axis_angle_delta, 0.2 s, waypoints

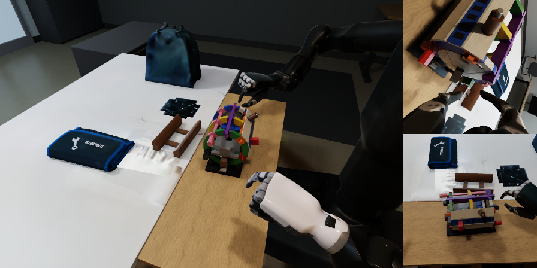R 433 -80 143, 50 62 -60, 33 50 80, 24, tips 9 92 176, 9 137 188, -6 89 119, -24 94 123, -44 99 121. L 327 279 155, 72 -27 -65, 61 -21 76, 21, tips -13 104 175, -12 149 179, 3 103 116, 23 104 115, 41 111 118. Camera 312 608 570, 28 -72 -63, -93 -36 0

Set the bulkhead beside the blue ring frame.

right position: -0.7 0.5 1.8; rotation: -0.77 -0.51 0.38 10.4; gripper: 2.8; thumb: 0.0 0.1 0.0; index: 0.0 0.0 0.0; ring: 0.0 0.0 0.0
left position: 1.0 -2.8 0.9; rotation: 0.81 -0.10 -0.57 10.3; gripper: 2.4; thumb: 0.0 0.1 0.0; index: 0.0 -0.1 0.0
